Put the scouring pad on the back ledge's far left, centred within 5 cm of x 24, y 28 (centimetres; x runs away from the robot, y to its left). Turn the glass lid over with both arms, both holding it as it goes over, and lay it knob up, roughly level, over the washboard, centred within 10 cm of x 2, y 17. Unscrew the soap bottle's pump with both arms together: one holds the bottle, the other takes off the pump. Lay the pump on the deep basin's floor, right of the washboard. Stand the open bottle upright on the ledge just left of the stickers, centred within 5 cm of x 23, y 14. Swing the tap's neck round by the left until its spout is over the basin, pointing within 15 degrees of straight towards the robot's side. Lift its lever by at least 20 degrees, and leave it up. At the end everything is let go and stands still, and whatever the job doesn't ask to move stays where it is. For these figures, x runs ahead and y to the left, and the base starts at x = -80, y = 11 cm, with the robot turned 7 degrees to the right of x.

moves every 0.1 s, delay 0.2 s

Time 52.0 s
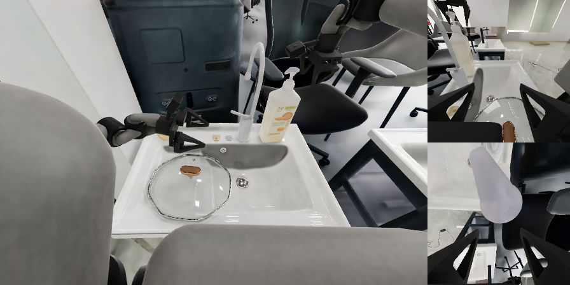C546 R582564383500599510491490599078e594512287 L496584339598520490490500401089e416532272

R498499501 L506494500500500495500
L505496499500500497500
L503499498
L502499499
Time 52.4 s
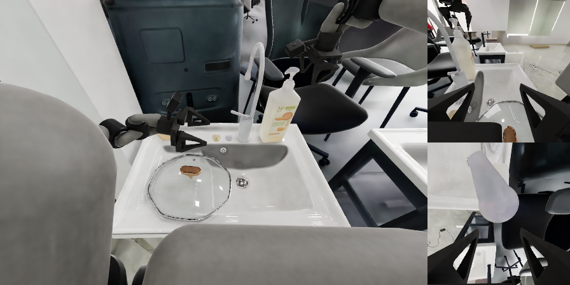C546 R581562384500599511490489599078e593511287 L497583339598515490490500400089e416533273

L502500499
L502500499
hold
hold
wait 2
